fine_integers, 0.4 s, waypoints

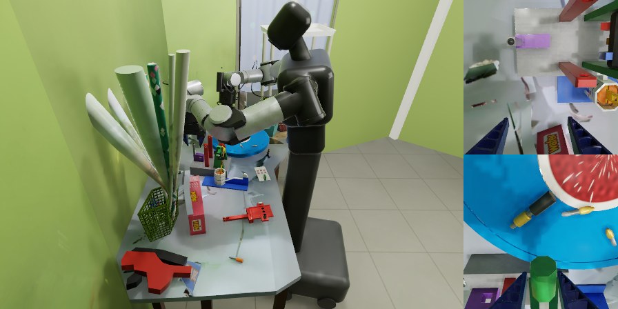R 348 -139 134, 0 26 -97, -100 -3 -1, 30. L 446 96 197, 1 -21 -98, -100 -3 0, 57. Camera 58 1124 886, 17 -81 -57, -98 -20 0
34755,-13947,13404,-21112,20517,2716,3026,44601,9639,19663,21394,-20849,2266,5719

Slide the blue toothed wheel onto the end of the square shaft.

34762,-15055,13300,-21114,20575,2722,3033,44605,9644,19666,21399,-20844,2271,5822
